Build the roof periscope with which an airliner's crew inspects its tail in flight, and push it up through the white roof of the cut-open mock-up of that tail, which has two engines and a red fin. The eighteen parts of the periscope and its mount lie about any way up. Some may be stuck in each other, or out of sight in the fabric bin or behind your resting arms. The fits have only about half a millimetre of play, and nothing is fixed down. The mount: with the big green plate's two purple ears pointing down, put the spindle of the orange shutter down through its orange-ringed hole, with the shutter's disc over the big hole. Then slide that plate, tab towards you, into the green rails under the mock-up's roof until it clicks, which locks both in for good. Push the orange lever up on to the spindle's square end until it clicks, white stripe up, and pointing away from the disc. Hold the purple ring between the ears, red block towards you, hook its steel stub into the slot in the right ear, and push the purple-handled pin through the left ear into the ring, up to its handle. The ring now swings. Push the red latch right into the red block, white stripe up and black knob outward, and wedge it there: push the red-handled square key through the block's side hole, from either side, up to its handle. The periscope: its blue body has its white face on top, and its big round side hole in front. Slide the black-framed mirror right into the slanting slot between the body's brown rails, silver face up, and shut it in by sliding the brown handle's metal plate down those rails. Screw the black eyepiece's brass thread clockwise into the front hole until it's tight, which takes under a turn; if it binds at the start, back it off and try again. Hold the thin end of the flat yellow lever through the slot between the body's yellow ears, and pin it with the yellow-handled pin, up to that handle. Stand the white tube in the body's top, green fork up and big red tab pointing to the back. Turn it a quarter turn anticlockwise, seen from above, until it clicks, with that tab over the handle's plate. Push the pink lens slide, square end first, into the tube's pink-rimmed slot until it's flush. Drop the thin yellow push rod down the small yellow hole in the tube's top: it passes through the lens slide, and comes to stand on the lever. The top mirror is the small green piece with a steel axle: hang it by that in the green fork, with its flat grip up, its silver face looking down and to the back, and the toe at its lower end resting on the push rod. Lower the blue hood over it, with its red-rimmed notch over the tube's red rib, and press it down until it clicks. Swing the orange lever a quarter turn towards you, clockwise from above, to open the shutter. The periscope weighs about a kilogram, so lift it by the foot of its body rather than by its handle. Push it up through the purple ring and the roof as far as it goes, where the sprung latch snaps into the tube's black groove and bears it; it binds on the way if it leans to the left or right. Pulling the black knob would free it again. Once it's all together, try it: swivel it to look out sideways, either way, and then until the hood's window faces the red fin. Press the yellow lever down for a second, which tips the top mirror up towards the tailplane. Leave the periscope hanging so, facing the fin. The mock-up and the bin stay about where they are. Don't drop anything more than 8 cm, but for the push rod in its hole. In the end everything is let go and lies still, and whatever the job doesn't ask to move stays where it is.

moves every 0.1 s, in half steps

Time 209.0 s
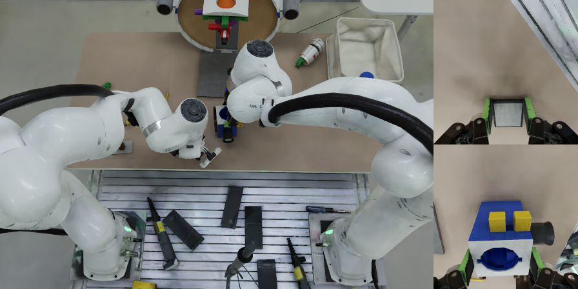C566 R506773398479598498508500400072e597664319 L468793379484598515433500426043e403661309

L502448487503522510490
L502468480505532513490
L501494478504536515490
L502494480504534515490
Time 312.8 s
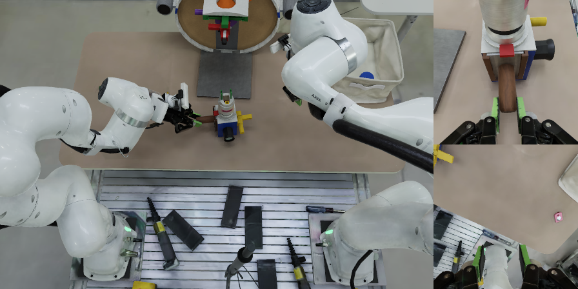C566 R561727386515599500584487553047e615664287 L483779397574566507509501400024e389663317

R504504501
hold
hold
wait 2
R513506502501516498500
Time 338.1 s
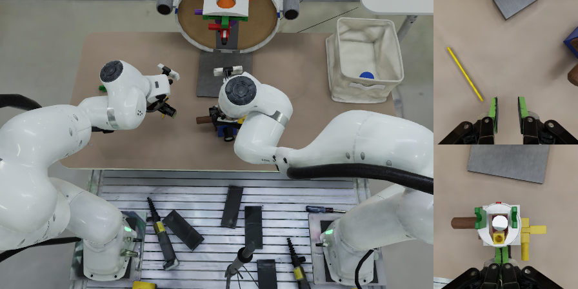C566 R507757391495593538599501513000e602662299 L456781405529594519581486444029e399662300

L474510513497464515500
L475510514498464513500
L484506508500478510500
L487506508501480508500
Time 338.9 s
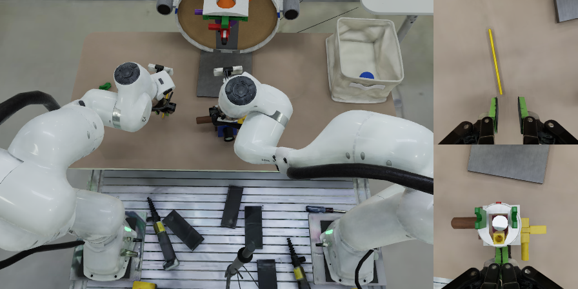C566 R507757391495593538599501513000e602662299 L450784408510597524597496475029e407662299

L490504507503482507500
L487506508501480508500
L490506507503482507500
L494502505502490504500
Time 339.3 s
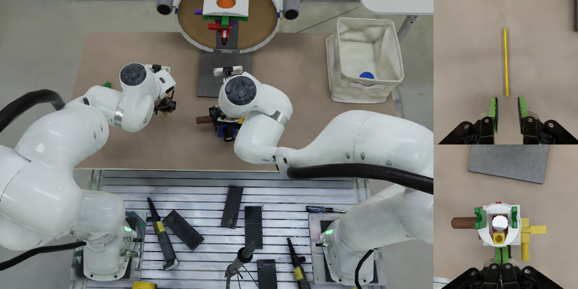C566 R507757391495593538599501513000e602662299 L448785410503597525599500487029e410662300

hold
hold
hold
hold
hold
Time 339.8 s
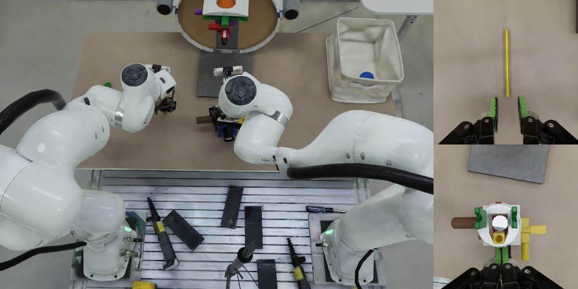C566 R507757391495593538599501513000e602662299 L448785410503597526599500488029e410662300

hold
hold
L499514504
L500528507
L503534510
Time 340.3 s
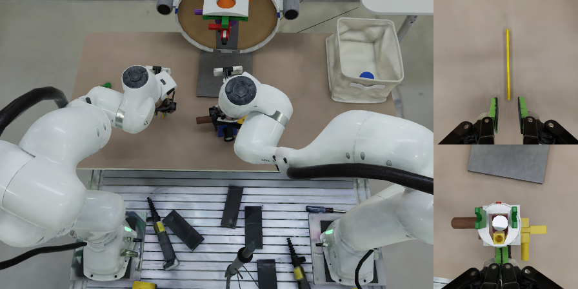C566 R507757391495593538599501513000e602662299 L448788410502597526599501488029e411662302

L504520508
L503512507
L501512506
L501518506
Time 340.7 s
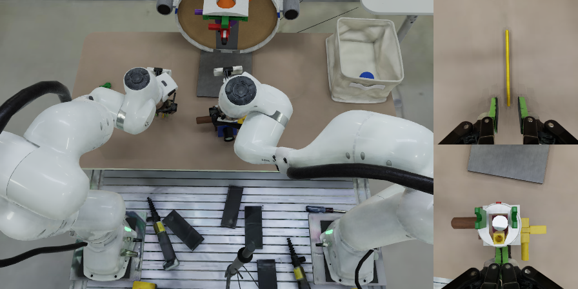C566 R507757391495593538599501513000e602662299 L448791411502597526599501488029e412662306

L502514504
L502512504
L501512506
L501516506
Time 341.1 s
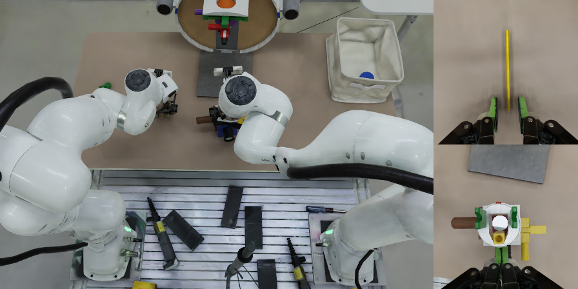C566 R507757391495593538599501513000e602662299 L448794412502597526599501488029e412662309

L502510504
L503502502
L500500500
L500500500
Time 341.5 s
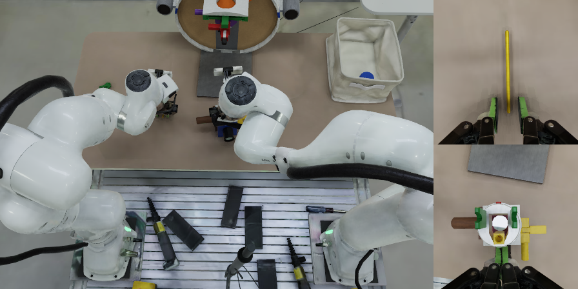C566 R507757391495593538599501513000e602662299 L448794412502596526599501488029e412662310

hold
hold
L500500500500500500471
L500500500500500500471
L500500500500500500475
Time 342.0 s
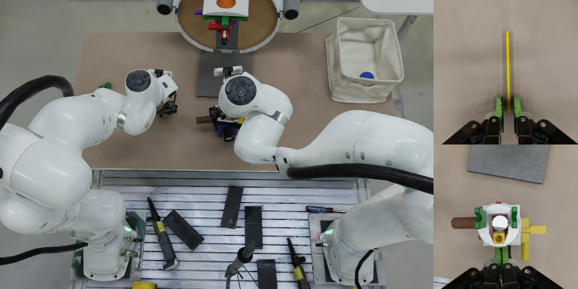C566 R507757391495593538599501513000e602662299 L448794412502596526599501488010e412662310

L500500500500500500485
L500500500500500500495
hold
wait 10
L502472494500498497497
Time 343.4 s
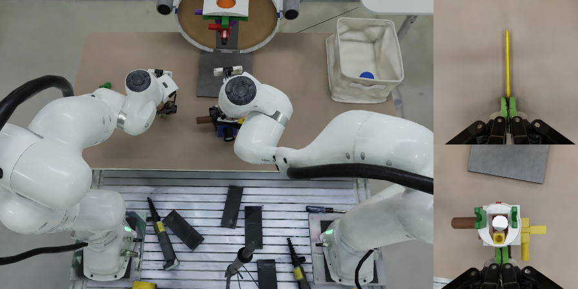C566 R507757391495593538599501513000e602662299 L448794412503596526599500488004e412662309

L505444489498494496497
L514434466496486492497
L523450447494480488497
L520474451495484487497
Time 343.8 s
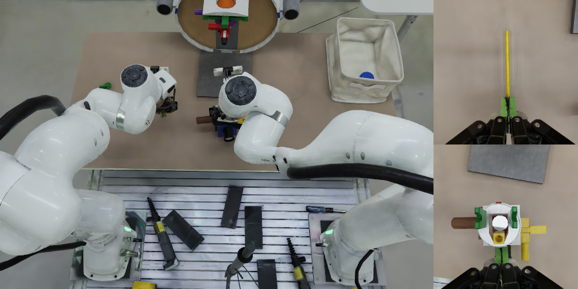C566 R507757391495593538599501513000e602662299 L451783406506597524600494499004e409663295

L519472452495482487497
L523468447493476483497
L522470449493480485497
R504498481502496497500 L520472448495480487497
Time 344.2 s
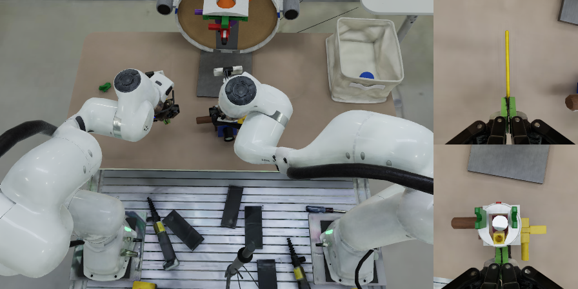C566 R507757390495592538599500513000e603662298 L455777396513597521598483515004e404667282

R507494459503492495500 L522472449493476485497
R511494457503494495500 L522472455495482487497
R515486472507486490500 L521470453493480485497
R514486490509474484500 L524468453490474480497
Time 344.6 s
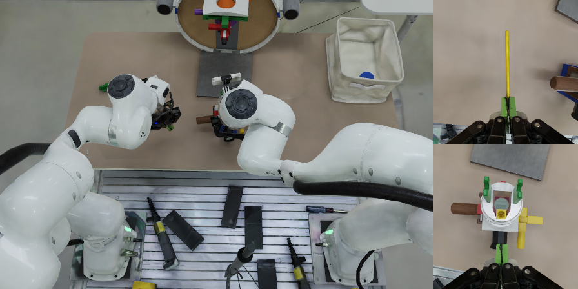C566 R508755384496591541597493523000e605663293 L460771386521596519591474532004e400672271

R511488495506482487500 L521474463493484485497
R513486495506482487500 L520472465493484485497
R516482499510474483500 L526468464487476481497
R517478497513470482500 L536454459485474477497
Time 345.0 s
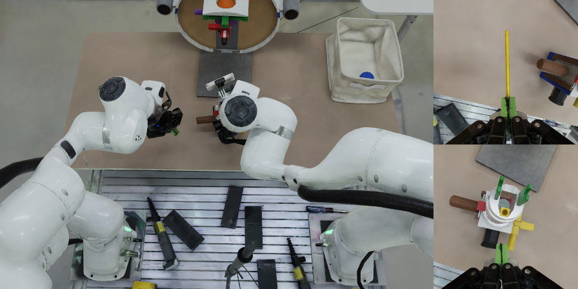C566 R510752384499588547590481539000e607663290 L465764379531594516581465547004e395677263

R518478498513470482500 L535452461486474475497
R517480500513470482500 L533458472486474475497
R516480502513470482500 L533458474484474474497
R516480499511468481500 L534458480483476476497
